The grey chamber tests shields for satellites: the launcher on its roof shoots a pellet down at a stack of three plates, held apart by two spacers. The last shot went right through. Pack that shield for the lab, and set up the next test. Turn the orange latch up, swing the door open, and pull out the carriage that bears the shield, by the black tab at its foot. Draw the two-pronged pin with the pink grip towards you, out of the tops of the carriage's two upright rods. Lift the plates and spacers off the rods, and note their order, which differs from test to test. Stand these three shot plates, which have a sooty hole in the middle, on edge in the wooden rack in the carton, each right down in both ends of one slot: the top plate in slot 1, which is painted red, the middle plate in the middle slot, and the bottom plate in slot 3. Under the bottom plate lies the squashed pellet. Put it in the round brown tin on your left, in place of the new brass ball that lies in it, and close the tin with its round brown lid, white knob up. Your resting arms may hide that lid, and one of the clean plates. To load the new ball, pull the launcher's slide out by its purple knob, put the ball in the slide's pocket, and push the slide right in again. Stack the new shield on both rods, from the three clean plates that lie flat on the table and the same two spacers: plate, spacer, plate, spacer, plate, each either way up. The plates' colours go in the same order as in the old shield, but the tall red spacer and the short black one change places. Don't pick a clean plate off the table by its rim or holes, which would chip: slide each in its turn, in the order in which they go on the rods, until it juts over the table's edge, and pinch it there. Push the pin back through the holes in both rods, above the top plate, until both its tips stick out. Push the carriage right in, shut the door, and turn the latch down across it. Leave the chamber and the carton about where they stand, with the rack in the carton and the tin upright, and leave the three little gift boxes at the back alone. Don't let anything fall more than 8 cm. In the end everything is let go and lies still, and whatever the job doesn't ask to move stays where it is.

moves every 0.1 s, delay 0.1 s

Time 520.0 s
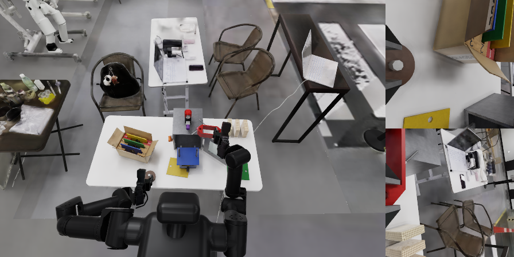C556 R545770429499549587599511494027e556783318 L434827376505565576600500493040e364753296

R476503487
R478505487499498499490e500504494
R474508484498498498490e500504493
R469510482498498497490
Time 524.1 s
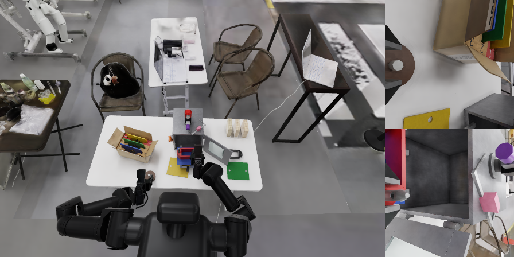C556 R513809412499555584600500501027e567788304 L434827376505565576600500493040e364753296

R500505500
R500503500
hold
hold
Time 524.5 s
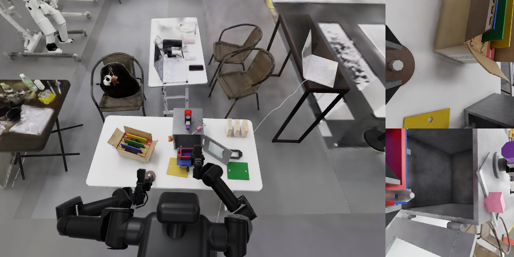C556 R513811412499555583600500501027e569788304 L434827376505565576600500493040e364753296

hold
R500501500500500500519
R500501500500500500519
R500501499499500500516
R500501499499500500505
hold
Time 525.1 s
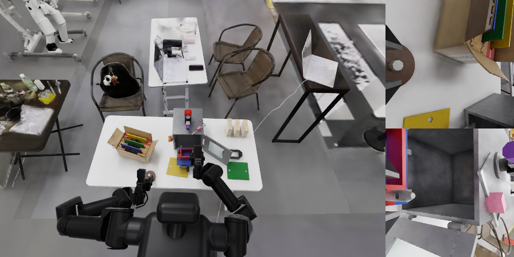C556 R513811412499556583600500501044e569788304 L434827376505565576600500493040e364753296

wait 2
R501491493
R501482485
R501476481
R501476479
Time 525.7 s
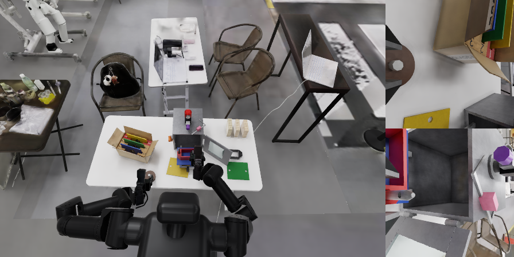C556 R513806408499556583600500501044e570787303 L434827376505565576600500493040e364753296

R511481478497495500500
R521488477493490500500
R521493488496494499500
R522501494497496499500
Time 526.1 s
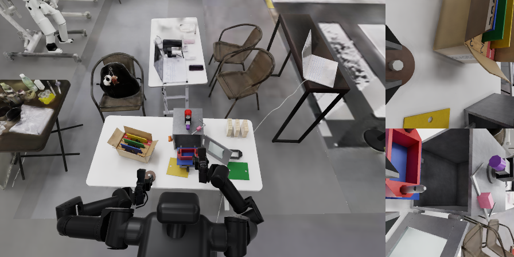C556 R517799400492561579600501509044e577785300 L434827376505565576600500493040e364753296

R527511490495493500500
R537512491494493499500
R525508493496496499500
R524508495497496499494
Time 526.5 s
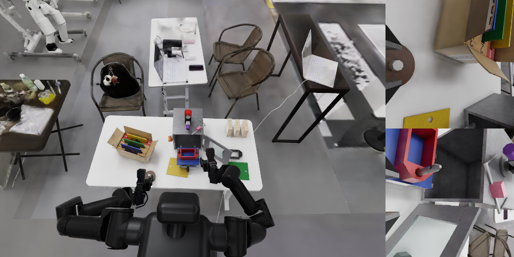C556 R528802396485566574598502518044e588780296 L434827376505565576600500493040e364753296

R528513491495493500494
R537514492494494499500
R525510494496497499500
R524510495497496499500
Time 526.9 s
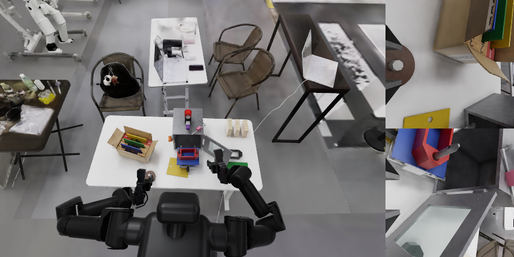C556 R538806393479570568596504526039e598773292 L434827376505565576600500493040e364753296

R528513493495493500500
R538514494494494498500
R525510496497497498500
R524511496497497499494e509489493
